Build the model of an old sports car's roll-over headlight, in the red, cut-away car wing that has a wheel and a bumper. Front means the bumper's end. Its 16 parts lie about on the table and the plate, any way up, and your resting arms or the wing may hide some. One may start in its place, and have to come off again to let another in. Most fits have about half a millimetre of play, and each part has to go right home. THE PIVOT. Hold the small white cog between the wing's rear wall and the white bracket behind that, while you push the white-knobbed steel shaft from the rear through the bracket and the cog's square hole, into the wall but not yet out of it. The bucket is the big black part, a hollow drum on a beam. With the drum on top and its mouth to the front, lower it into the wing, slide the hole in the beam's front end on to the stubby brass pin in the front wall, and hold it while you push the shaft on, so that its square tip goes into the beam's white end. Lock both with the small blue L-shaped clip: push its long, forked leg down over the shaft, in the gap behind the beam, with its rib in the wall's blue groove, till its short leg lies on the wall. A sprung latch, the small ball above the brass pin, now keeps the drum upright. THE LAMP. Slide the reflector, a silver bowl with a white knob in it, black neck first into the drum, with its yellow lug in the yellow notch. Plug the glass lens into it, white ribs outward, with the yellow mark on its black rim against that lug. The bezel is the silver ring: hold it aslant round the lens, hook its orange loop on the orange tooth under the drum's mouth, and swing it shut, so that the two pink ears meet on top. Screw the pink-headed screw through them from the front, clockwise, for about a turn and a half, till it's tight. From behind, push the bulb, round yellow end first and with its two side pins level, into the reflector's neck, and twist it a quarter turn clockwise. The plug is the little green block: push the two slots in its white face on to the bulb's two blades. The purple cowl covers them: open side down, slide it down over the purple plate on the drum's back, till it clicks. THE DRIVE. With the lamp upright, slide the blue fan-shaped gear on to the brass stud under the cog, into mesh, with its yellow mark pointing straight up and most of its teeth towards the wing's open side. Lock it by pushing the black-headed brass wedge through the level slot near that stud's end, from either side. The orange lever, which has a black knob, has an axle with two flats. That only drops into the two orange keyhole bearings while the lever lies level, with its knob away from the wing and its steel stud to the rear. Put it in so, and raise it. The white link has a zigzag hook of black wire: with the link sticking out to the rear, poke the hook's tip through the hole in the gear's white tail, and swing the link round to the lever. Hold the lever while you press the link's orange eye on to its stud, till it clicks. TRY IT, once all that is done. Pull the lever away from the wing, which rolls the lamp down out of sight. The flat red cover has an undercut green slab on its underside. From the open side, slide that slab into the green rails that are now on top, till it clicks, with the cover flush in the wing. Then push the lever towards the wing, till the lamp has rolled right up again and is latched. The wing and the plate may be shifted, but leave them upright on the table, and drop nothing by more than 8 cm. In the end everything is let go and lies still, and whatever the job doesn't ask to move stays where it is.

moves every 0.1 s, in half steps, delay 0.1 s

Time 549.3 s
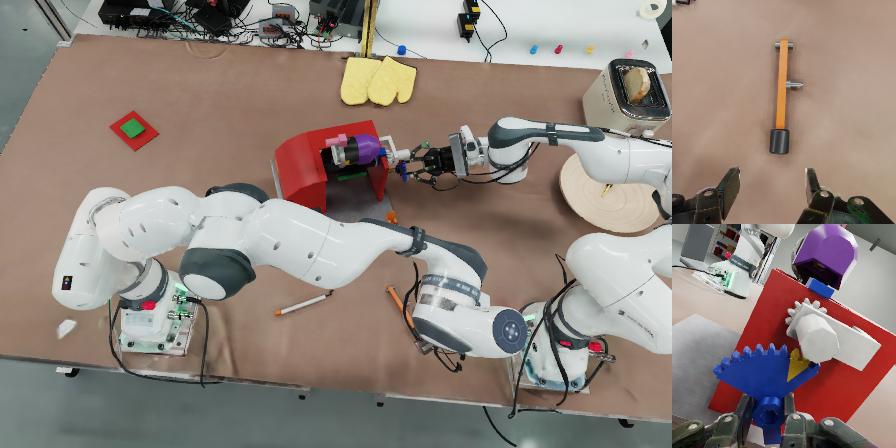C564 R558751422403523491480450584026e708687368 L568750301488598517586502551056e464657323

L504502504
L504502504
L502502504
L502504502
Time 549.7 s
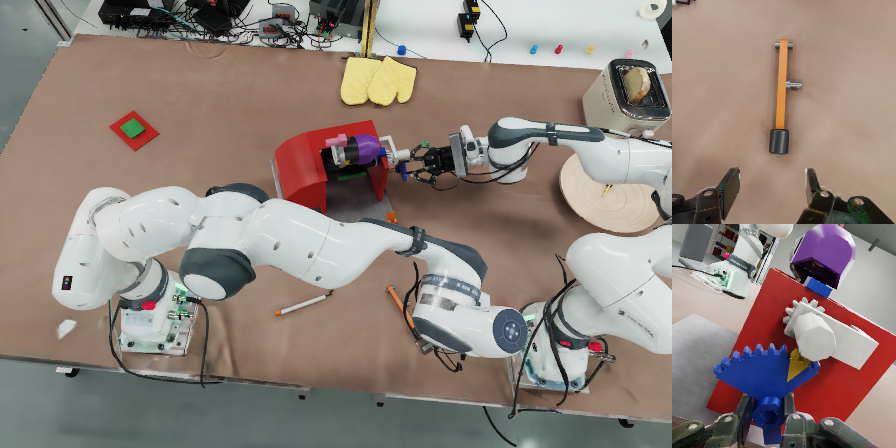C564 R558751422403522491481450584026e708687368 L568750301488598517586502551056e464657323

L502504502
L502504502
L502504502
L502502504
L502502504
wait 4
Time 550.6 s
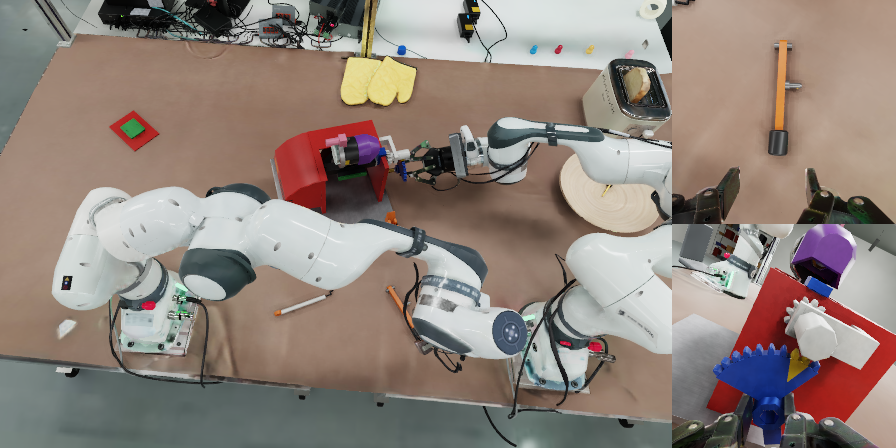C564 R558751422403522491481450584026e708687368 L568750301488598518586501551056e464657323

hold
hold
R500498498 L498512502500502500488
R496498498 L497522506500502500488
R492498499 L491542513500504500489
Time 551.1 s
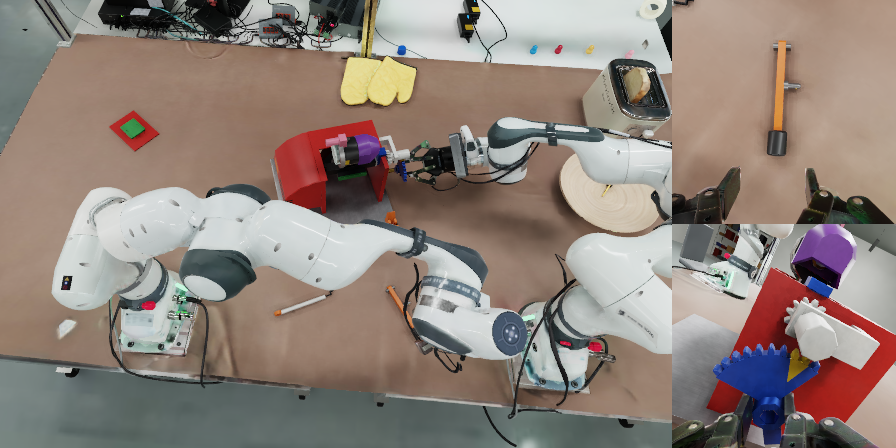C564 R558751422403522491480450584026e708687368 L568751301488598519586501551044e464658323

R490498497 L488556519
R488498499 L486566521496506498500
R488498499 L484564522496506496500
R490498501 L484556522494506497500
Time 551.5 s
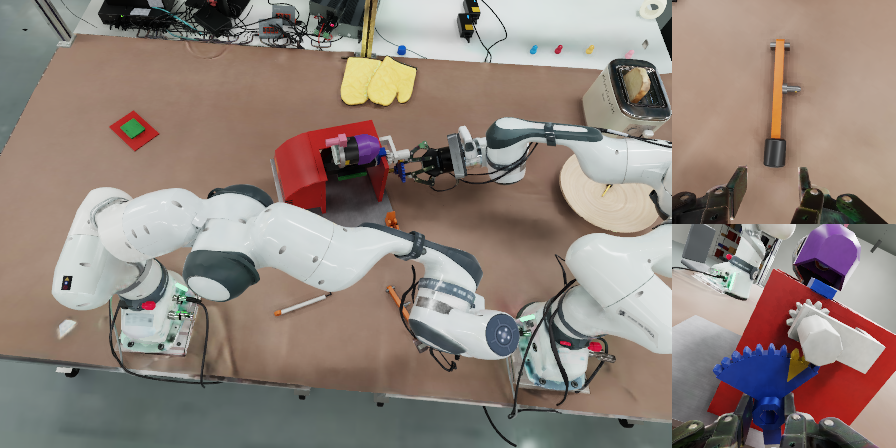C564 R557751421403522490480450584026e707687369 L568758304488597520586501550044e465659324

R492498503 L486538517496506498500
R492498505 L485528513496506498500
R492498505 L487520511496506498500
R490498505 L489520509496508496500
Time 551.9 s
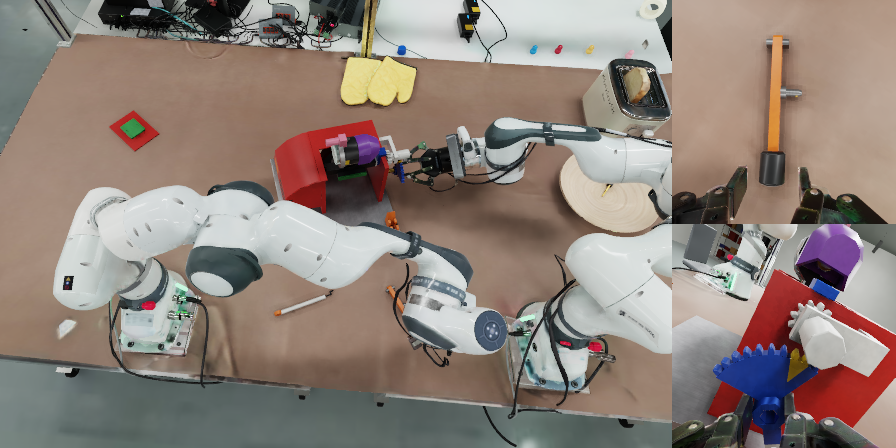C564 R556751421403522489479450584026e707687369 L566764306488597519587501550044e465659326

R488496503 L489520509496508498500
R488496503 L489516509496506498500
R484496501 L491508507496506498500
R480496502 L494504505496506498500
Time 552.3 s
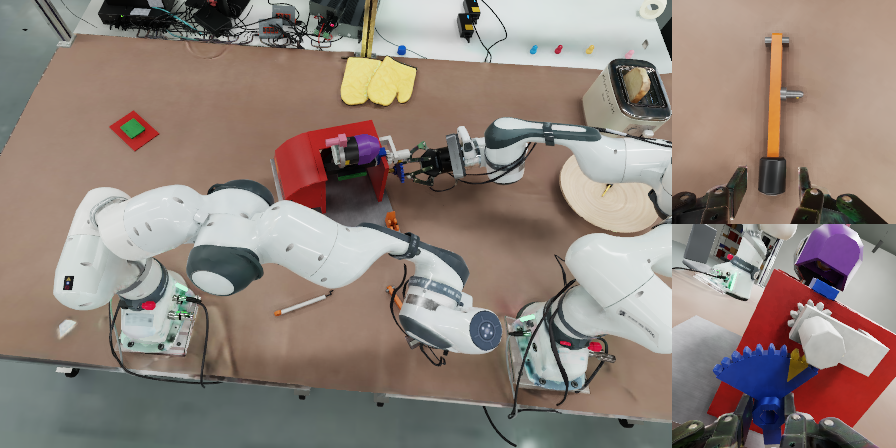C564 R556751421403522489479450584026e707687369 L565767307488597519587501549044e465659326

R478496500 L494500505496506498500
R476496498 L494500503496506498500
R476496498 L494500503496506498500
R478496496 L494500503496506498500
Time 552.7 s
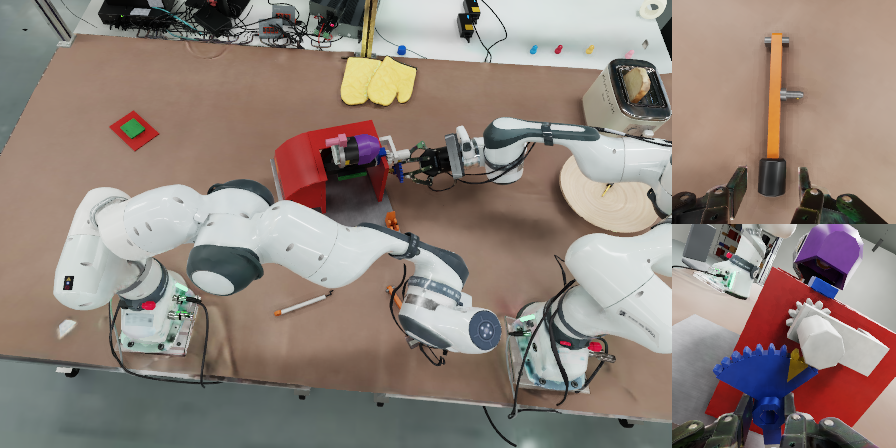C564 R555751422403523490479450584026e706687370 L565767307488597519587501549044e465659326

R484496496 L494500503496506498500
R488496497 L492500505496506498500
R492496499 L490496505
R494496499 L488492503
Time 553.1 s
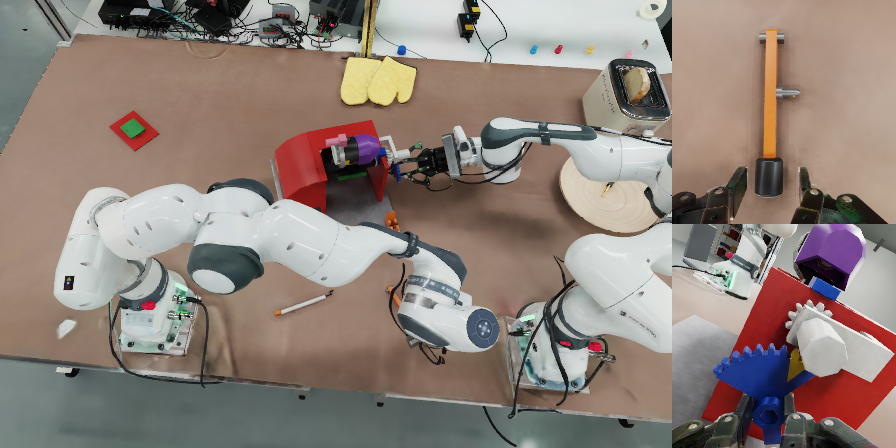C564 R553751421403523489479450584026e705687371 L566768307490598518588500547044e465658327

R494496499 L490490499
R494496499 L490490497
R494496499 L491492495
R496496498 L491492495
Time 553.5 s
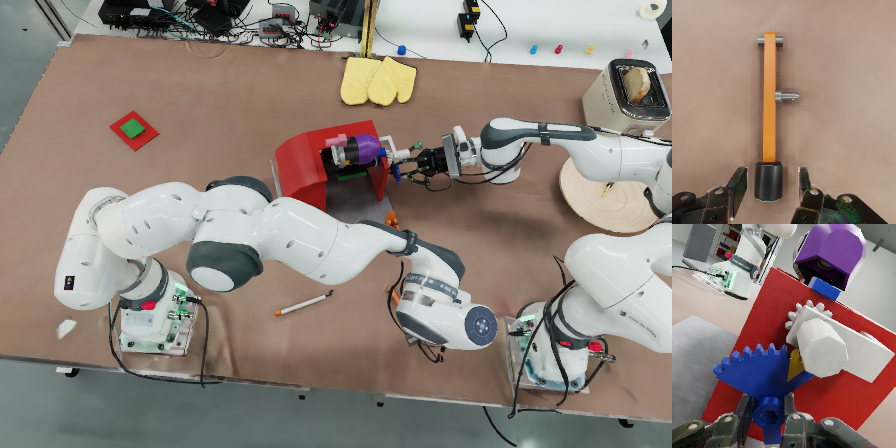C564 R553751421403523489479450584026e705688371 L566768308490598518588500547044e465658327

R498496498 L492492497
L492492497
R502496500 L494492497
R504496500 L494492497
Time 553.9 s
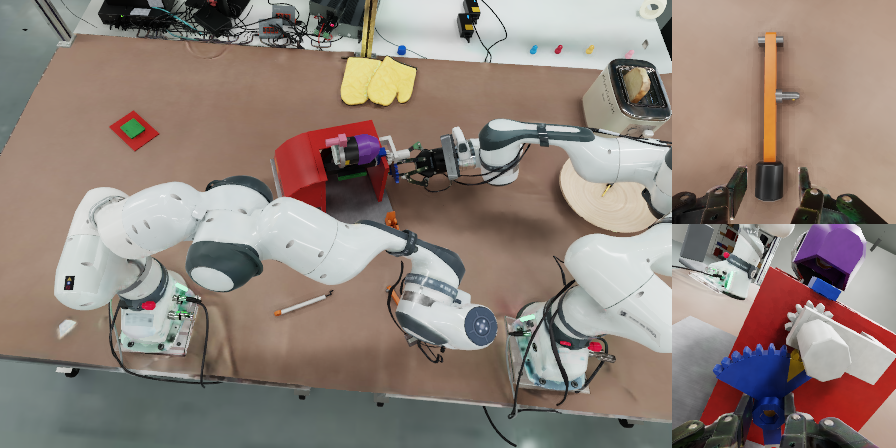C564 R552751421403522490480450584026e705689371 L566768308490598518588500547044e465657327

R504496500 L494492497
R504498500 L494494497
R504498500 L494494497
R504498500 L494494497
R504498500 L494494497
R504498500 L494494497
R504498500 L494496499
R504498500 L496496500
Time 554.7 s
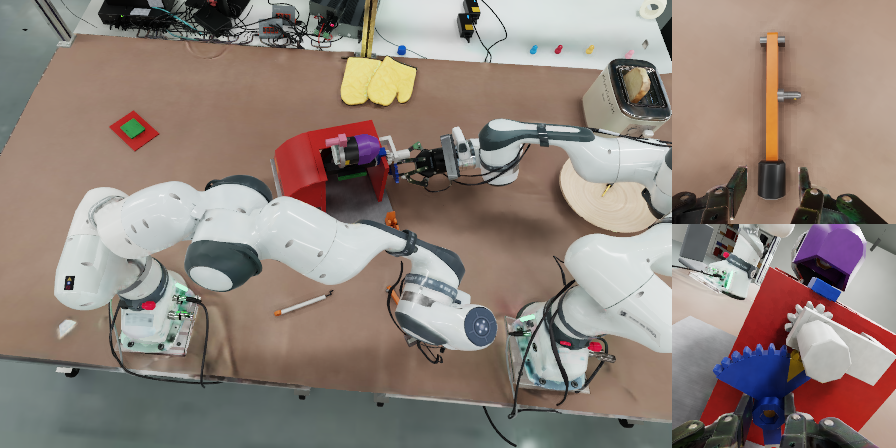C564 R552751421403522491480450584026e705689371 L565768307490598518589501546044e464657327

R504498500
R504498500
R504498500
R504498500
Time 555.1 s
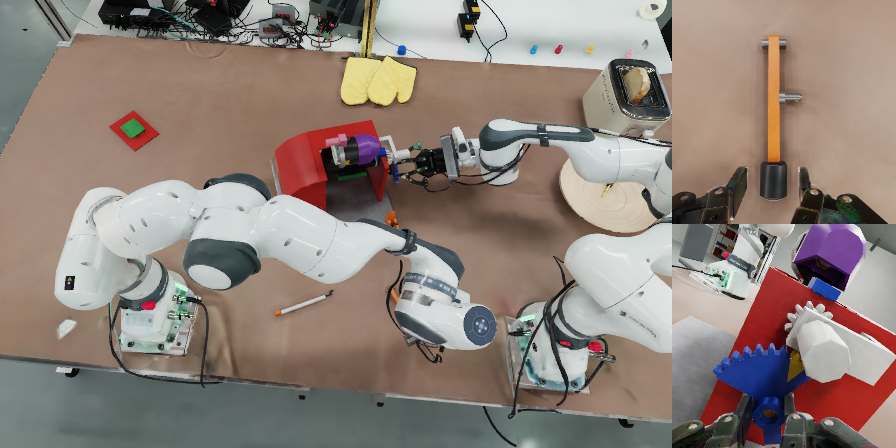C564 R552751421403522491480450584026e705689371 L565767308490598518589501546044e464656328

R504498500
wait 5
R494498499504498500490 L500506498
R486500497 L500510498
R482500496 L498518500
R475500494 L498524502
R469500493 L498532504
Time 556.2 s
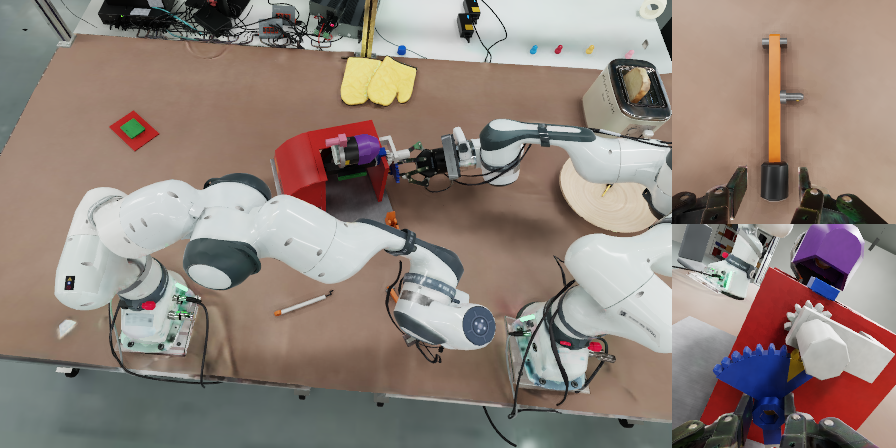C564 R553751421403522491481450585026e705689371 L564768307490598518589501546044e464656328

R467500491 L499536506
R467500493 L502532504
R469500493502496500490 L504530504
R469500493498496500490 L507530505
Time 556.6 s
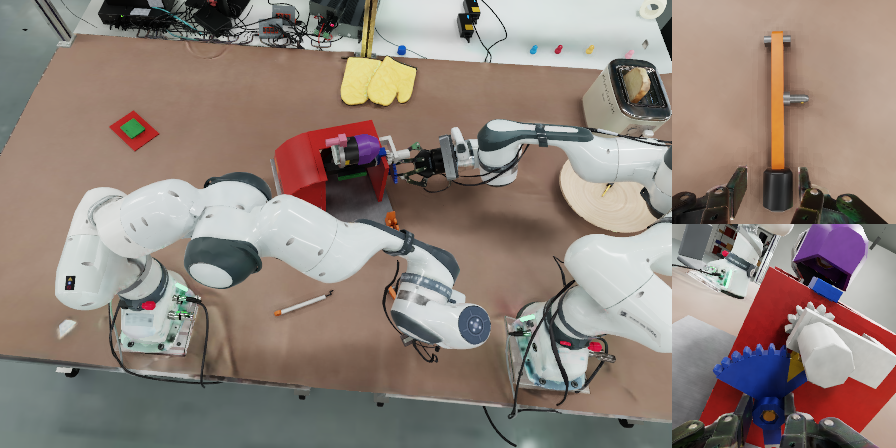C564 R551751421403523491480450584026e704689372 L563771308490598517589502546044e464656328

R469500493502496502490 L507524505
R467500491506496503490 L509520505
R463500491506496501490 L508516503
R461500492502496502490 L508512503
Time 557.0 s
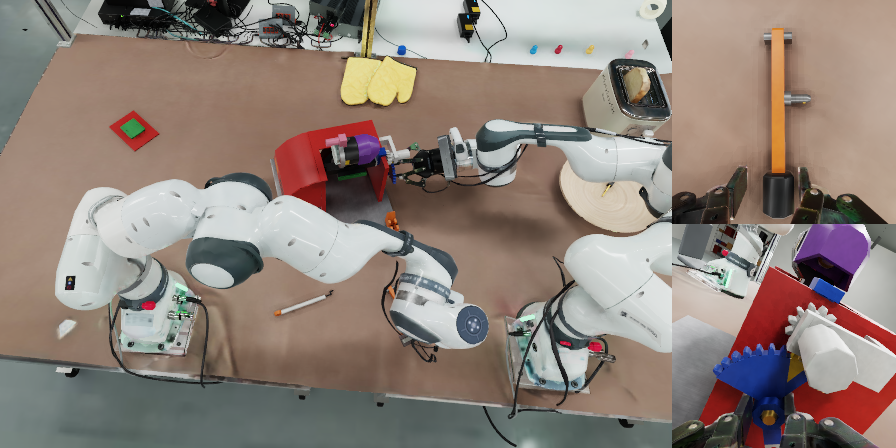C564 R550751421403523491480450584026e704689372 L563773308489598517589502546044e464657329

R461500492 L508512503
R463500491 L508512503
R467500493 L508512503
R471500493 L508512503
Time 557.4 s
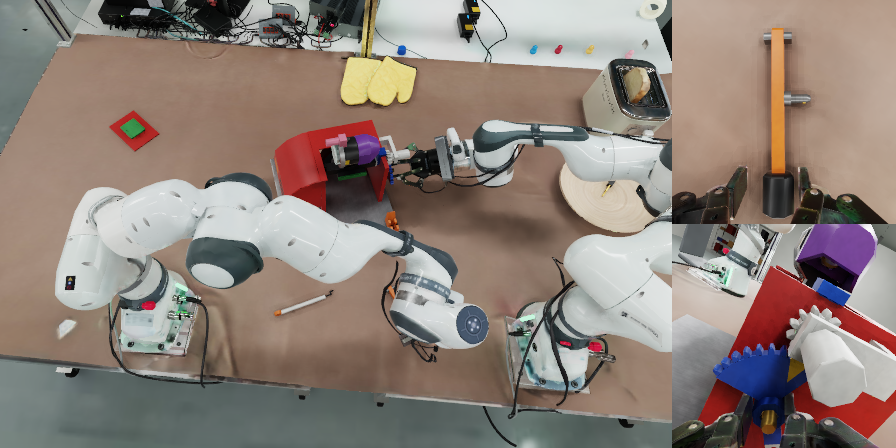C564 R548751420403524491480449584026e702689373 L563773308490598517589502546044e465657329

R473500492 L508512503
R473500494 L508510501
R473500494 L508506499
R473500494 L510500497
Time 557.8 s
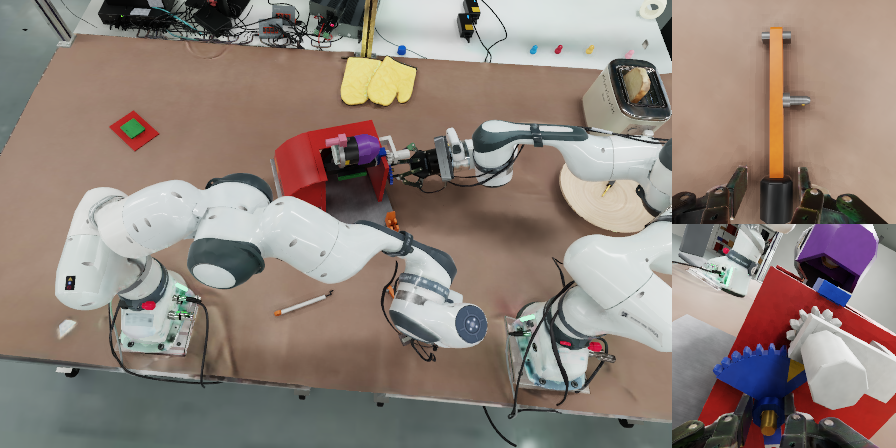C564 R548751420403524491480449584026e702689373 L563775309489598517589502546044e465658329

R473500494 L508498497
R473500494 L506496499
R475500494 L502496502
R482500496 L502498502
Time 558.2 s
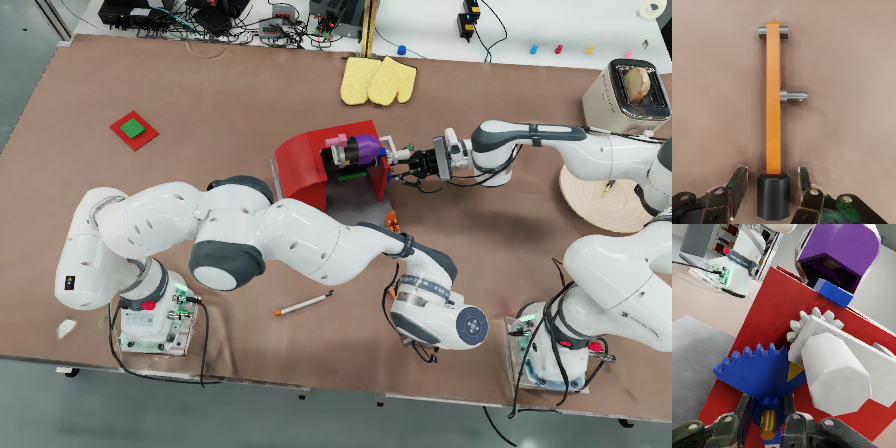C564 R547751420403524491479449583026e702689374 L564775308490598517589501546044e465659328

R482500496
R482500496
R482500496
R482500496
R482500496
R482500496 L498496502
R482500496 L496498502
R482500496 L496498502
R482500496 L496498502
R490500497500500502526 L496498502500498502460
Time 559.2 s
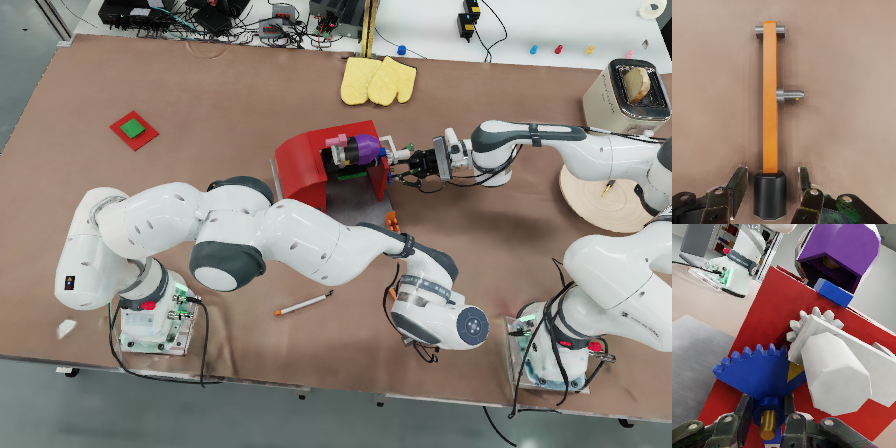C564 R547751420403524491479449583026e702689374 L564774308491598517589500546044e465659328

R498500500500500500526 L496498500500498502460
R498500500500500500526 L496498500500498502460
R500502500500500500520 L494500501500498502473
R519510506500502498508 L494482501500498502474
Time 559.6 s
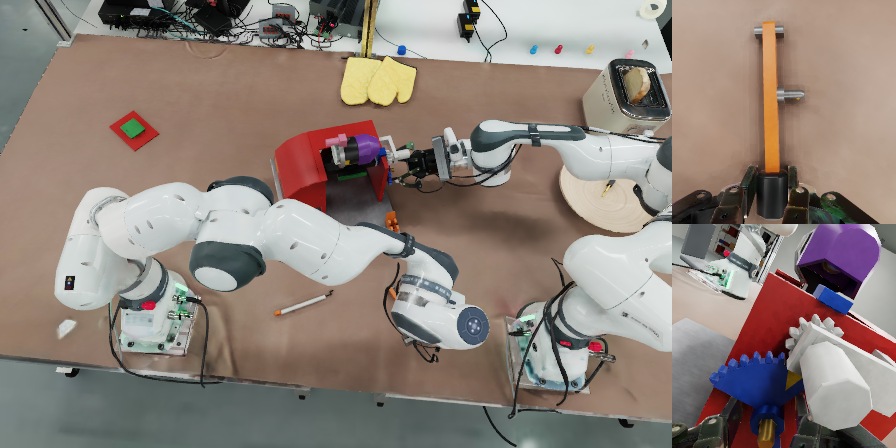C564 R546750419403523490479449583048e701689374 L565774308491598517589500546026e465659328

R537514513 L494464501500498502474
R566514520 L494434499
R593516526 L492408497
R588518522 L488414497
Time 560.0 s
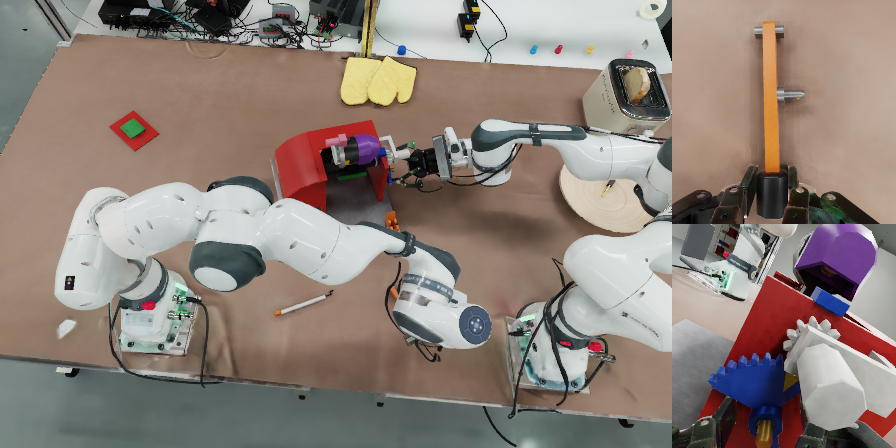C564 R547749420403522490480449583052e702689373 L566772309491598517589500546026e465658328

R602520517501500490491 L484416496
R609522510504496482491 L479426494
R609524504506494477492 L477436494
R620526497507492469500e532396455 L477452492496500504490
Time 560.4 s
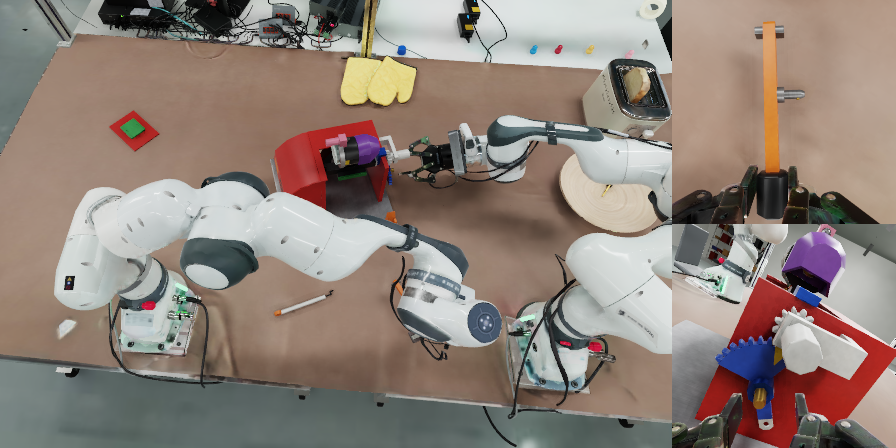C564 R557748424402520492482450585043e708688368 L567761309492598519588498547026e463654328

R628528492507492463500 L475468492495500507490
R635530487504490459500 L475478492495500507490
R611528486503492464500 L475484492495500507490
R613528485501492464500 L475486492495500507490
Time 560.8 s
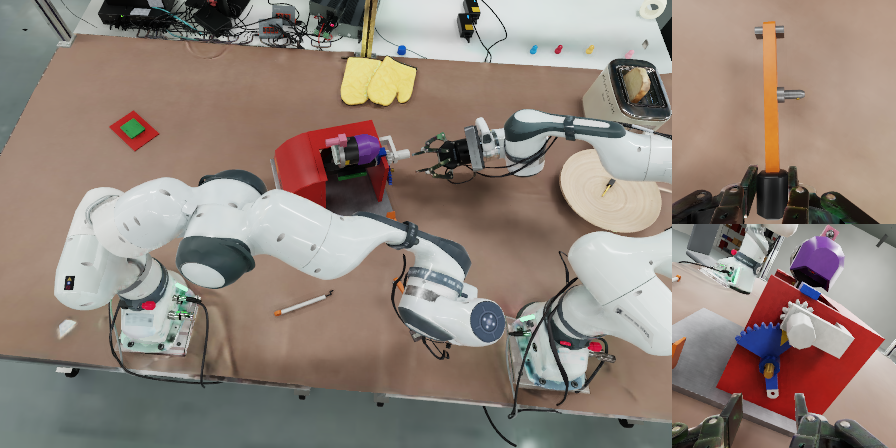C564 R570747425404527490477449583043e713679362 L567758309493598520588497547026e463653327

R615526487500494462500 L475486492495500507490
R625524488500494460500 L475486492495500507490
R610522490501494464500 L477486492495500507490
R616520489501494464500 L477486492495500507490
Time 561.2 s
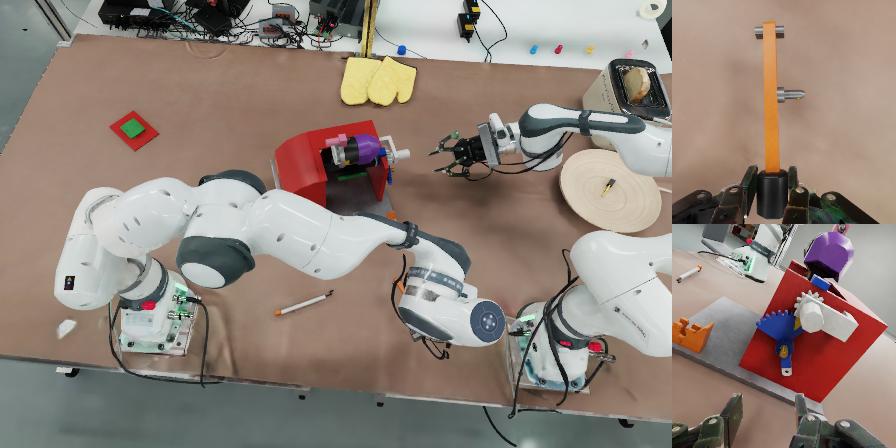C564 R582748425407536488470450581043e714669357 L567758309492598520588498547026e463653327

R619522489500494462500 L479484492494500505490
R630522490502494460500 L481484494494500505490
R614522489501496464500 L481484494494500505490
R618520491501496464500e489420451 L481486494494500505490
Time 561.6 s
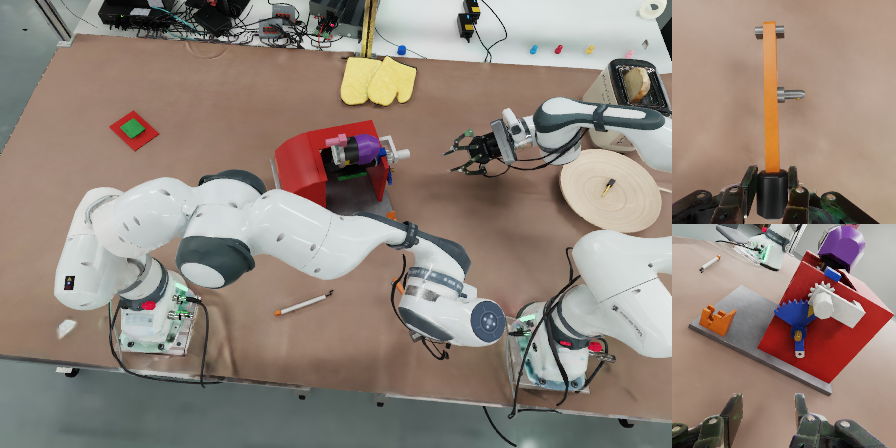C564 R593747425411544486463452580043e715660352 L567758309492598519588498547026e463653327

R624520491501496464500e485420451 L482486496496500504490
R632518492500496462500 L482486496
R616518495499498466500 L482486496
R620518497501498464500 L482486496
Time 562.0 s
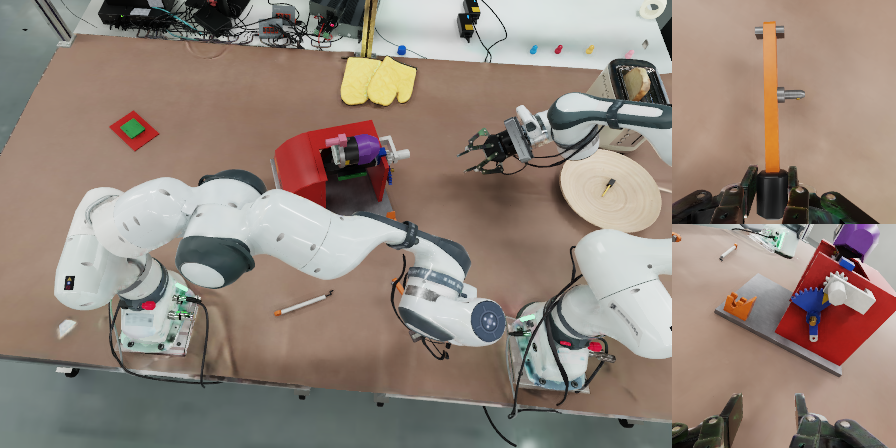C564 R605747424416552485458454578043e715653347 L566758308491598519588499547026e462653327

R626516498500496462500 L484486496
R637516499500496460500 L484488496
R621514501499498464500 L486490495
R625512502498498462500 L486492495
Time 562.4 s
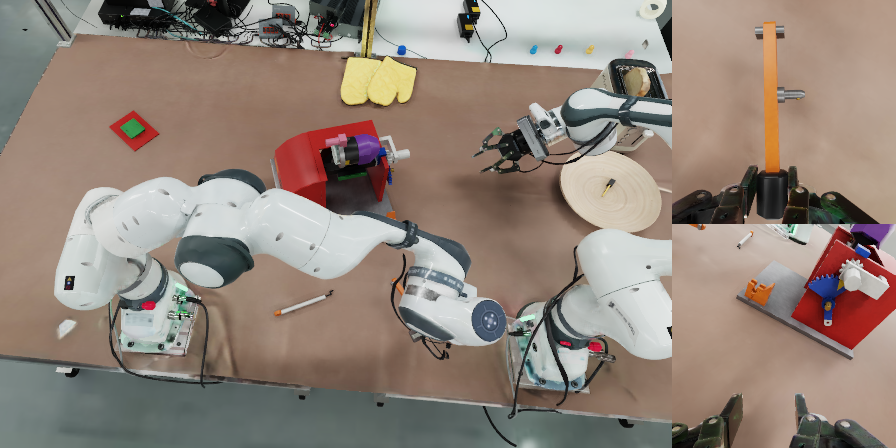C564 R618747424422560484452458577043e714646342 L566757308491598519588499548026e462652327

R629512502498496462500 L486494497
R639510501500496460500 L486494497
R623510503499498464500 L486494497
R627508500499498464500 L486494497
